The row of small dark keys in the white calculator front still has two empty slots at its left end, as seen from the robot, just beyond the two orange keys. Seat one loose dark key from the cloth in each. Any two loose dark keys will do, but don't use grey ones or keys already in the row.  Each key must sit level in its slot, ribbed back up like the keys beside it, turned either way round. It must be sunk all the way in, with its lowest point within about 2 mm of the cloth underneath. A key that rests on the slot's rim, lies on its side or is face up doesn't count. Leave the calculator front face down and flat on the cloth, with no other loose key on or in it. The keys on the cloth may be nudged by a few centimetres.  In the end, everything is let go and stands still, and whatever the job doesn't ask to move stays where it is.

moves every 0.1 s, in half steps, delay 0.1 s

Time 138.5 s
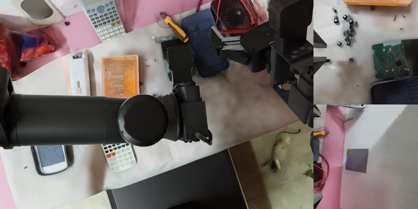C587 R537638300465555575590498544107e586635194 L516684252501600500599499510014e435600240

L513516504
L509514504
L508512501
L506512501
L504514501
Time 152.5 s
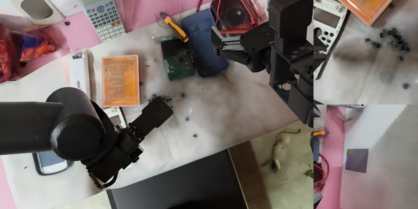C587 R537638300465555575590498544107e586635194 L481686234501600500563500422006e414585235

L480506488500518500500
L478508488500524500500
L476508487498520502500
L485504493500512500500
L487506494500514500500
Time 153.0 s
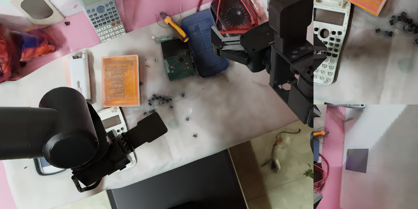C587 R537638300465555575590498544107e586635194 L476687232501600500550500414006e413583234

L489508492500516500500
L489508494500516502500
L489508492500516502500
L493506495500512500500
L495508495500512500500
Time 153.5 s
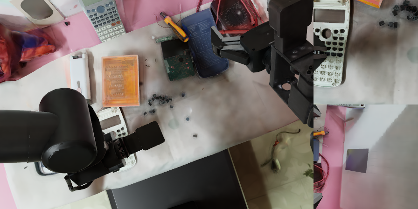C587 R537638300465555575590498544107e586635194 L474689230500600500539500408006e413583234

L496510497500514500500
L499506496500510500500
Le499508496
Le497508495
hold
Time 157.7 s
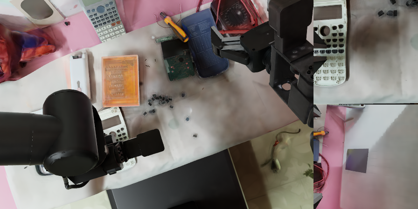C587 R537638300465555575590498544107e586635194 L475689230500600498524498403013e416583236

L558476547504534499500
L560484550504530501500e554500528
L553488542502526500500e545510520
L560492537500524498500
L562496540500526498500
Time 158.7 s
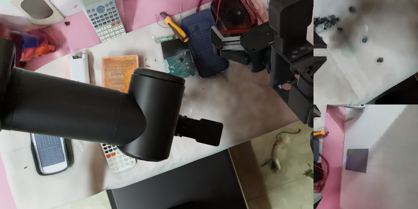C587 R537638300465555575590498544107e586635194 L502686249500600499476499403013e441581248

L524506514500514500500e501538492
L528508515500516498500
L525508511500514498500
L521506510500512500500
L517506505498510500500
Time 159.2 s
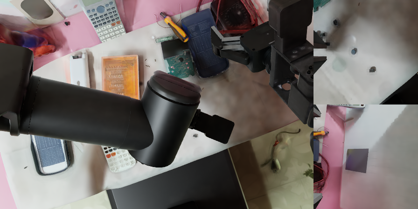C587 R537638300465555575590498544107e586635194 L508688254500600500461500408013e443588247

L515504505498506498500
L511504506500506500500
L511506506500508500500
L512510502500508498500
L507510505500508500500
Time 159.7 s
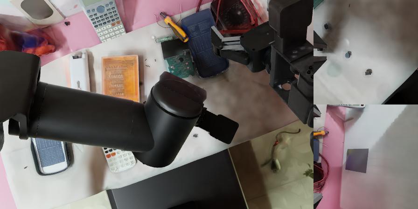C587 R537638300465555575590498544107e586635194 L511689255500600500455500411013e444592245

L504506501
hold
hold
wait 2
L502500502500496500500
L503502505500494500500
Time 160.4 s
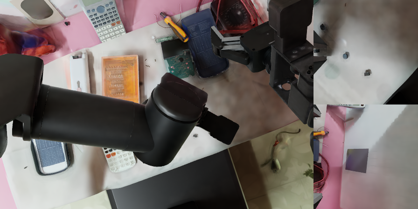C587 R537638300465555575590498544107e586635194 L511690256500600500454499411013e444594245

L504506501
L502508500
L500508500e492524488
L500506500e490526486
L499508496
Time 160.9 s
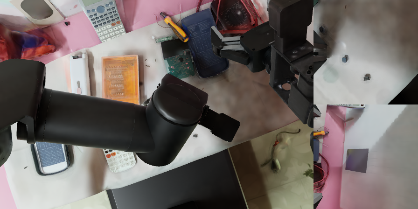C587 R537638300465555575590498544107e586635194 L512692256500600500454499411013e444597243

L500504500
hold
L500502502
Le494514491
Le494514491
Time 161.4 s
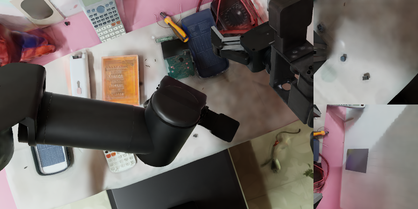C587 R537638300465555575590498544107e586635194 L512692256500600500454500411013e443599242

L499502496
hold
hold
hold
hold
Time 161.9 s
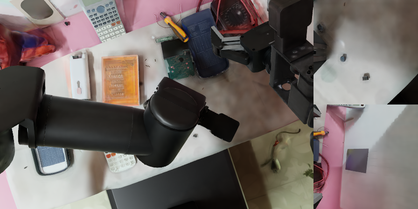C587 R537638300465555575590498544107e586635194 L512692256500600499455499411013e443600242

hold
hold
hold
L498498500
L498494500
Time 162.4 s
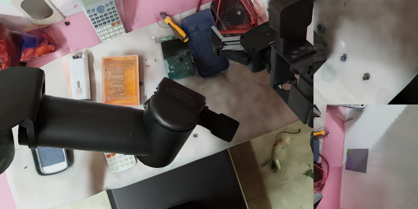C587 R537638300465555575590498544107e586635194 L512692255500600499455499411013e442601241

L498494500
L498494500e491510492
L496496497e490514490
L497500491
L499498494
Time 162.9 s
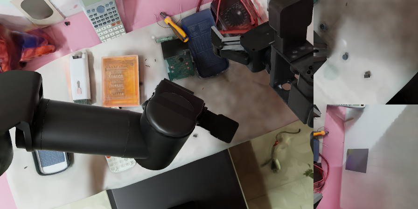C587 R537638300465555575590498544107e586635194 L511691255500600499455499411013e441602240

L499498494
L497498493
L497498493e490514490
L497498493e490516488
L498498489
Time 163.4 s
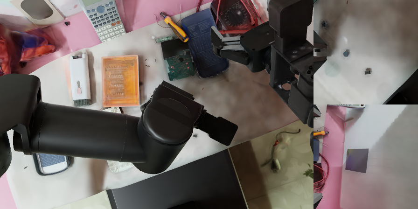C587 R537638300465555575590498544107e586635194 L510691253500600500455499411013e440603239

L498496498
L502496502
L503496507
L504498511
L503498509e499508494
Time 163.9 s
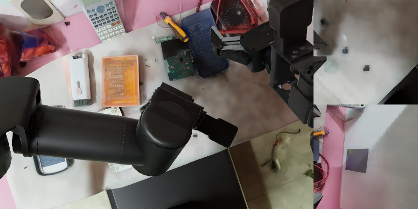C587 R537638300465555575590498544107e586635194 L511690254500600499455499411013e439604238

Le497508493
hold
hold
hold
L502504502
L504506503
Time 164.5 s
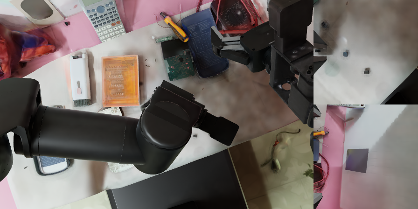C587 R537638300465555575590498544107e586635194 L511690254500600499455499411013e439605238

L501508504
L500510502
L496508499e494516489
L495506495e492516486
L494504487
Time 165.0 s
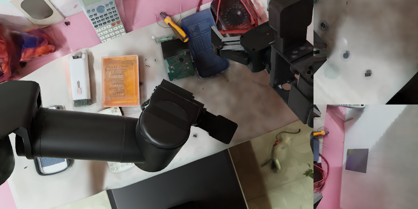C587 R537638300465555575590498544107e586635194 L510692255500600500455500411013e439607237

L495500485
L491500480
L488502475
L487502473
L487500473e483514483
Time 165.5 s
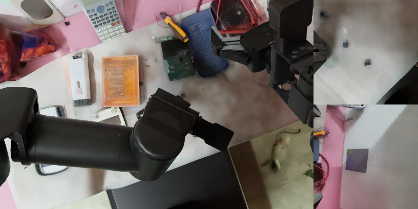C587 R537638300465555575590498544107e586635194 L508692250500600499455499410013e436608235

L493500484e489516484
L495502483
L495500485
L493500482
L496502489
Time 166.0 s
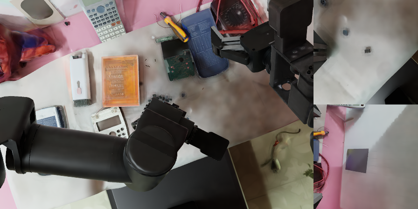C587 R537638300465555575590498544107e586635194 L506692246500600499455499411013e434610232

L496502491
L494500489
L497494493
L500490500e495506493
L500492502e495508493
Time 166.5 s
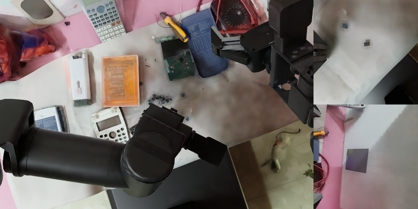C587 R537638300465555575590498544107e586635194 L505691245500600500455499411013e433610232

hold
hold
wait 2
Le505480517
Le512458537
L499496506e518444546
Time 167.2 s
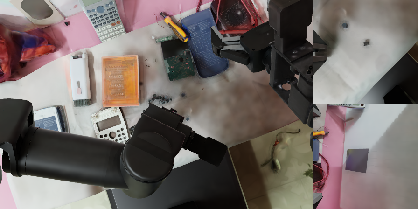C587 R537638300465555575590498544107e586635194 L505691243500600498456499410013e434608234

L499498508e520440544
L498496512e526434545
L497494518508500501500e530426548
L496492520510500502500e534420547
L497494518508500499500e540414546
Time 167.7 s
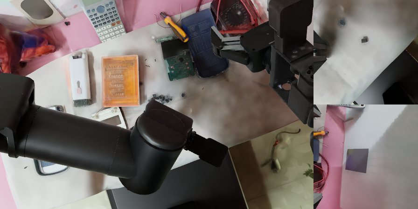C587 R537638300465555575590498544107e586635194 L506691243500600498455498411013e438598241

L497498508
L497496506
Le531442530
Le530446528
L494496511
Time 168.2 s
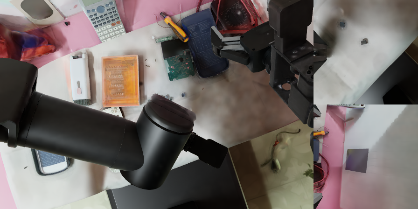C587 R537638300465555575590498544107e586635194 L506690245500600500454500411013e441591245

L497502495
L499502492
L501500496
L499500496
hold
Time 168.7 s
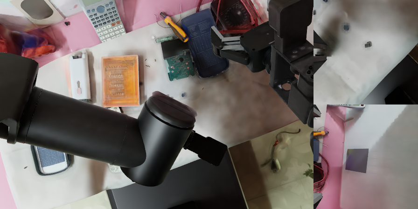C587 R537638300465555575590498544107e586635194 L505690244501600500455500411013e442589246

hold
hold
hold
hold
L500492500
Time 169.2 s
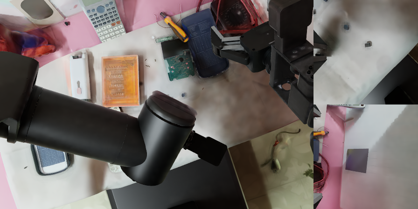C587 R537638300465555575590498544107e586635194 L505690244500600500455500411013e442588246

L500484500
L502486500500496500500
L502494500500490500500e488528488
L502498498500478500500e484552479
L504498491498466498500
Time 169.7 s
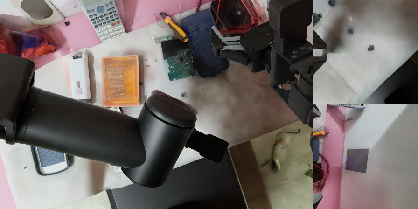C587 R537638300465555575590498544107e586635194 L504688245499600501463500407013e441592244

L507496493498464498500
L507496495496464497500
L507498495498462498500
L503498496498462498500
L504496501498462498500
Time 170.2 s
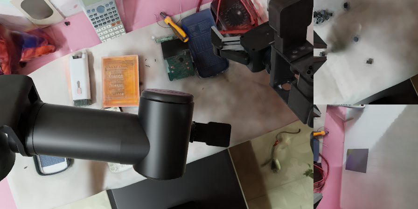C587 R537638300465555575590498544107e586635194 L505688244500600500495500400013e440604238

L503496509500462498500
L501498506498464500500
L500500502498464500500e498516489
L497502504498462500500
L495504503498462500500
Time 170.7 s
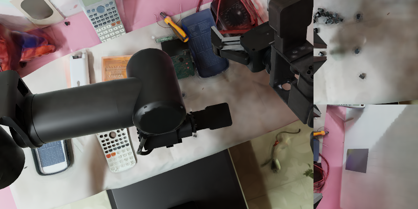C587 R537638300465555575590498544107e586635194 L505687245500600500528500404013e440607237

L498506502498462500500
L498506500498462500500e481480507
L496506499498464500500e476478508
L487504506502468502500
L494504501500466502500
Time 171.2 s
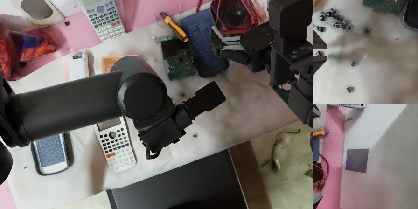C587 R537638300465555575590498544107e586635194 L505688246501600500559500419013e435607235

L499506496500464500500
L499506494498464500500
L499504494498464500500
L500502498500464498500
L501504494498466498500
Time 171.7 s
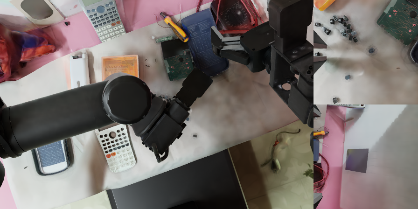C587 R537638300465555575590498544107e586635194 L504689247500600501582501443013e431610231

L501502494498474500500e487498494
L503500494498482500500e491490504
L498500500500494500500
hold
hold
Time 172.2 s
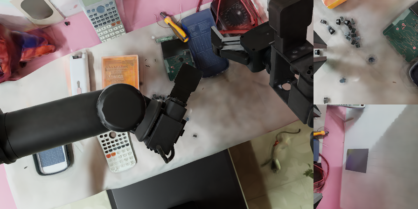C587 R537638300465555575590498544107e586635194 L505689246500600500589500455013e429611229

hold
L498504498500500500507
L498508498500500500507
L499512496
L498514498
L500512498e501490508
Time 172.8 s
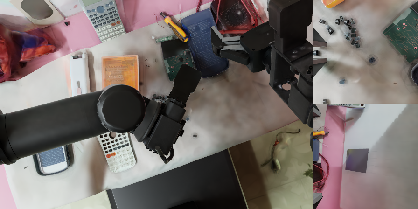C587 R537638300465555575590498544107e586635194 L504691246500600500589500455019e429611229

L500510498e500488510
L498504502
L500504500
hold
hold
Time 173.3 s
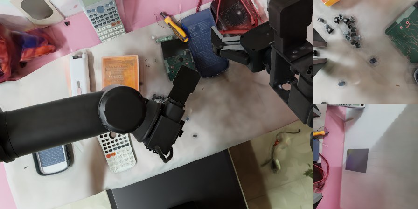C587 R537638300465555575590498544107e586635194 L505692246500600500589500455019e429610230

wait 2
L502500500
L502500500
L502500500500500500495
L502500500500500500495
L502500500500500500492
L500500500500500500493
L500500500500500500495
hold
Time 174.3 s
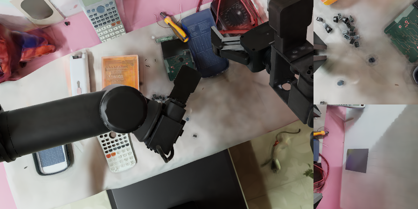C587 R537638300465555575590498544107e586635194 L505692246500600500589500455009e429610230

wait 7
L500496500
L500494500
L496490499509498494500
L492488501520494489500
L491490494527492487500
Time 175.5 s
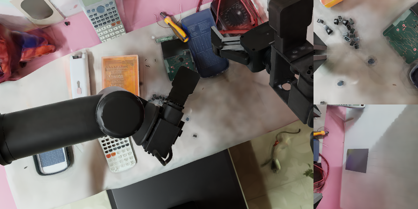C587 R537638300465555575590498544107e586635194 L504691247503600508590500457009e425611227

L491490492531492483500e445508453
L490492488531492483500e447508448
L486496485531492485500
L487498481531492485500
L487498481531492487500
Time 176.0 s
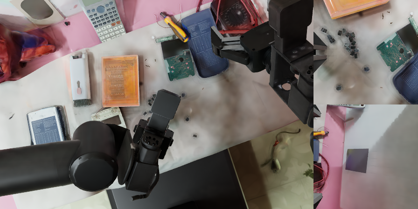C587 R537638300465555575590498544107e586635194 L501689247515590540594500465009e413614213

L489500482531492487500
L489500482531492487500
L487504481528492489500
L489506482526492491500
L490508486517494495500
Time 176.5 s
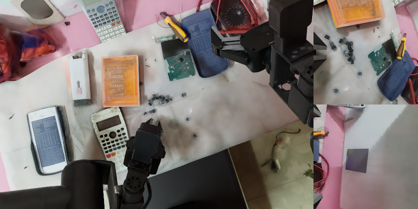C587 R537638300465555575590498544107e586635194 L498687246520572567596500472009e408618199

L492510486513496496500
L491506494519496495500
L492512490511498498500
L496514491
hold
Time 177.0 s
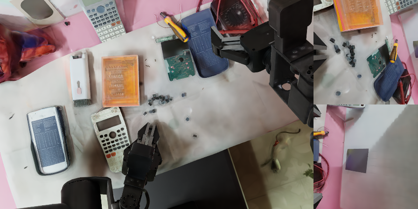C587 R537638300465555575590498544107e586635194 L497689244520564574597500475009e408620193

hold
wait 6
L500502500500500500506
L500502500500500500506
hold
hold
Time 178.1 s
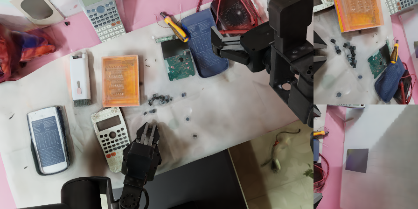C587 R537638300465555575590498544107e586635194 L496690244520564574597500475014e408620193

hold
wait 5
L500494500
L500488500
L500482500497504504500
L498482502497510508500
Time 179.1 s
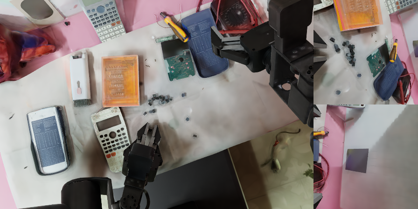C587 R537638300465555575590498544107e586635194 L497688243520565573596500473014e407619195

L497480504494520511500
L498484502491528517500
L499484508493532517500
L499488506493532517500
L497490506492530519500
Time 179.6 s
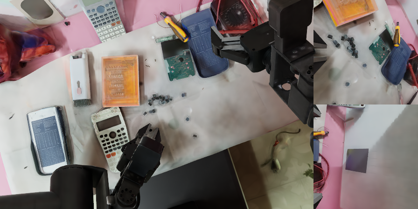C587 R537638300465555575590498544107e586635194 L497686242527574561586510450014e404612203

L501490504491532519500
L503490507491532517500
L501492508493532517500
L501492508493532517500
L501492506492532519500
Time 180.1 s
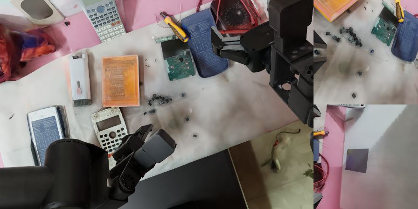C587 R537638300465555575590498544107e586635194 L497685241530585544565516426014e405603215

L501494508492532519500
L500494510493530517500
L498494510493530517500
L501496508492532519500
L500498510492532519500
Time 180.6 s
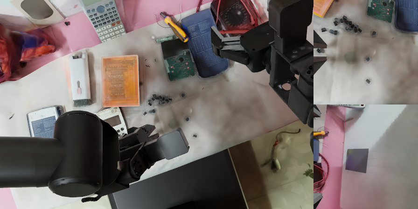C587 R537638300465555575590498544107e586635194 L498685241526593527537516409014e412595228

L499498508492532519500
L497500506492530519500
L499502506491530519500
L497504506491532519500
L497504508492532519500e546482529
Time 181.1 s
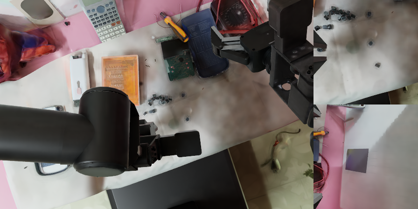C587 R537638300465555575590498544107e586635194 L498686240516598511507510401014e424588240

L497504506492532519500e546488525
L503504505493530517500
L499508504493528515500
L495510505493524515500
L495510505496514509500e520510504
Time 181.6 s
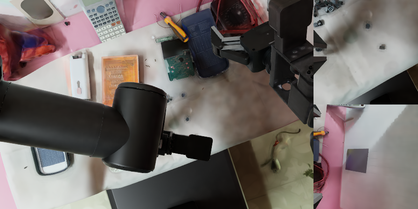C587 R537638300465555575590498544107e586635194 L498688240503600500479500402014e435584246

L499510506501508506500e501526494
L501508496
L504500499
hold
hold
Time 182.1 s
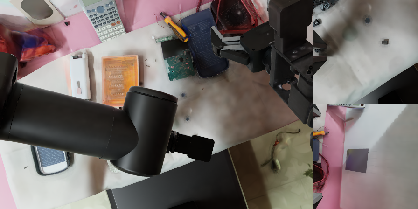C587 R537638300465555575590498544107e586635194 L497690241500600500476500403014e438586246

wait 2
L502504502
L503506505498498500500
L502508502
L500510502e490524490
L500508498e488526488
L501504492
